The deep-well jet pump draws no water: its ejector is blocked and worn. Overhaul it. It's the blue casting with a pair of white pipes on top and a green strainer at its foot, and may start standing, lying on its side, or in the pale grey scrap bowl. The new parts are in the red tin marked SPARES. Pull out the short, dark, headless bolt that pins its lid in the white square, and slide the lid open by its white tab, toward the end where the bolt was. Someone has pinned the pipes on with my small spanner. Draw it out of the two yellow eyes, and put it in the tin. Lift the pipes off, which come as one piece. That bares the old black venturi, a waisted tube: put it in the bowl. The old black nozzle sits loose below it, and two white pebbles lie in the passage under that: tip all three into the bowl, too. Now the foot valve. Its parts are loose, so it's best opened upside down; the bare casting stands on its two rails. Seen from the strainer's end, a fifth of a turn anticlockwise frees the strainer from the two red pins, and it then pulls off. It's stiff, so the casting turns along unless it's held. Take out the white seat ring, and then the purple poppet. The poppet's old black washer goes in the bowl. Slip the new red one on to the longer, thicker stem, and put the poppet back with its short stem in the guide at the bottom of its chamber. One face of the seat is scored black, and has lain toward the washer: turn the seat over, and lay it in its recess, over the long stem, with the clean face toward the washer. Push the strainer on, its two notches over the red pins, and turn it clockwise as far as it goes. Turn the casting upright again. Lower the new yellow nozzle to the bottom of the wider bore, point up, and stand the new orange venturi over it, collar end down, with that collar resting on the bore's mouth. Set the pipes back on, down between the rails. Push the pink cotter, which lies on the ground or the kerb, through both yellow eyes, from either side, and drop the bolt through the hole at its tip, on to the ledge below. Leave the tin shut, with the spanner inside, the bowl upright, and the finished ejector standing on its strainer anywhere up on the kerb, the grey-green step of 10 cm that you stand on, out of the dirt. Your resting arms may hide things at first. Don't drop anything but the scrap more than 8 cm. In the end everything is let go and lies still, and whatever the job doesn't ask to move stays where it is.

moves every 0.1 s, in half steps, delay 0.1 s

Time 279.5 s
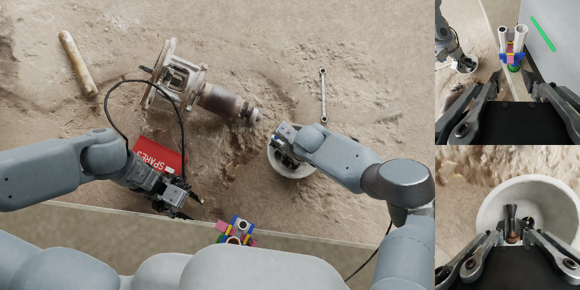C579 R560884317491599507562500578023e600736268 L496800268560573468453500412040e383694259

R502500504
R504476501
R506452499
R504434500
R498430498
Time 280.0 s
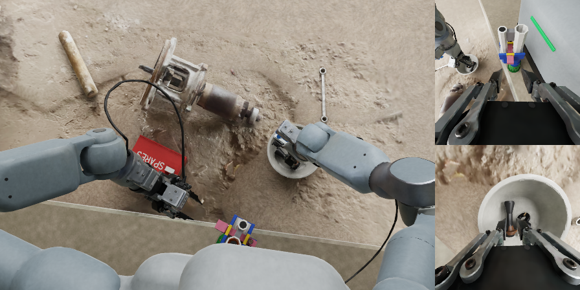C579 R562878317492599507562499578023e605733269 L496800268560573468453500412040e383694259

R496432497
R496436499e536446516
R494460501e516462516
R498484502
